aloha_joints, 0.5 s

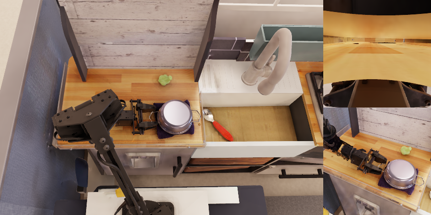R joints 30 38 29 -62 87 -22, 264 -12 174, 9 -97 -23, 100 10 -2, 35. Camera 0 -3 838, 40 -5 -91, -2 -100 5
[0.526, 0.657, 0.505, -1.075, 1.520, -0.381, 0.70]

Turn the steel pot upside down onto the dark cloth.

[0.538, 0.661, 0.500, -1.063, 1.491, -0.376, 0.00]
